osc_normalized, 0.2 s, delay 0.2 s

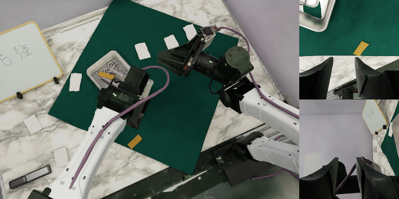R 366 -140 248, 80 60 -2, -2 -1 -100, 34. L 262 30 99, 8 -7 -99, -73 -68 -2, 43. Camera 155 -2 774, 21 -9 -97, -40 -91 0

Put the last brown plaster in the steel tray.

[0.000, 0.000, 0.000, 0.000, 0.000, 0.000, 0.21, -0.098, -0.012, -0.046, 0.030, 0.019, -0.136, -0.04]
